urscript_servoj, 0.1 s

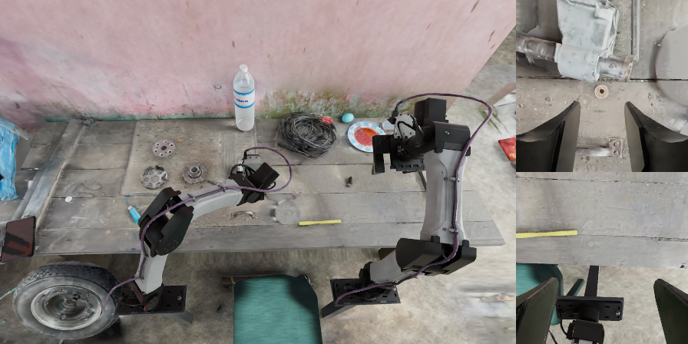R joints -11 86 109 -87 -6 -10, 275 -381 301, 44 1 -90, 2 -100 -1, 87. L joints -51 117 85 -31 -32 -43, 347 24 62, 66 3 -75, 1 -100 -3, 41. Camera -160 27 977, 54 -3 -84, -4 -100 1
servoj([-0.1852, 1.5037, 1.9062, -1.5241, -0.0964, -0.1796]) # right
rq_move(0) # right
servoj([-0.8865, 2.0403, 1.4871, -0.5336, -0.5592, -0.7459]) # left
rq_move(134) # left

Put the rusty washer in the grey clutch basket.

servoj([-0.8873, 2.0560, 1.4825, -0.4947, -0.5895, -0.7633]) # left
rq_move(133) # left
